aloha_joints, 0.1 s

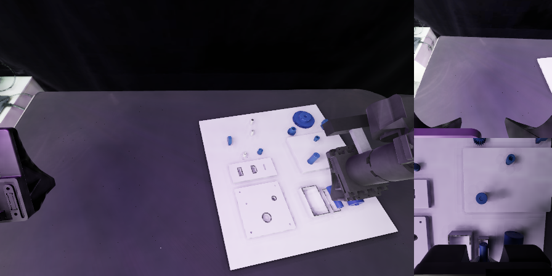R joints -9 102 72 -47 -4 -14, 327 -300 46, 24 3 -97, 11 -99 0, 11. L joints 0 71 71 -42 -1 1, 332 256 214, 74 3 -68, 1 -100 -2, 73. Camera 215 6 491, 55 -5 -84, -8 -100 1
[0.009, 1.247, 1.237, -0.730, -0.016, 0.014, 0.99, -0.148, 1.777, 1.258, -0.822, -0.065, -0.253, 0.15]

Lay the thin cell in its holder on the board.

[0.009, 1.247, 1.237, -0.730, -0.016, 0.014, 1.00, -0.149, 1.806, 1.259, -0.822, -0.073, -0.259, 0.00]
